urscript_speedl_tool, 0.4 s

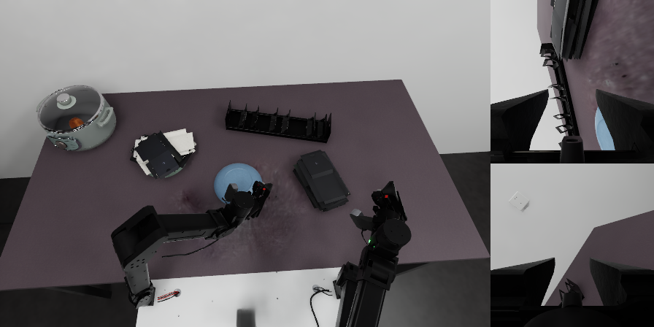R 419 713 336, 44 6 90, 56 76 -32, 44. L 72 870 403, 61 41 68, -28 91 -30, 59. Camera 986, 0 86 51, 100 1 0

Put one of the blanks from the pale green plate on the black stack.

speedl(in_tool([-0.001, 0.001, 0.000, -0.01, 0.00, 0.00]), a=5) # right
rq_move(149) # right
speedl(in_tool([-0.122, 0.033, -0.073, 0.04, -0.20, -0.23]), a=5) # left
rq_move(110) # left
